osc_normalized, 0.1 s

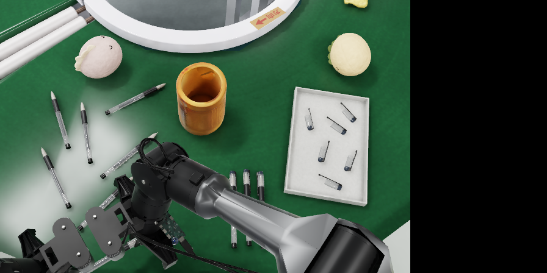R 213 90 68, -17 24 -96, -84 -54 1, 12. L 149 188 71, 21 -30 -93, 83 56 0, 5. Camera 7 -9 850, 45 -1 -89, 0 -100 2

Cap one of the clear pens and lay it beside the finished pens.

[0.009, -0.014, 0.003, 0.010, -0.002, -0.001, 0.38, -0.012, 0.010, -0.007, 0.004, 0.007, 0.001, 1.00]
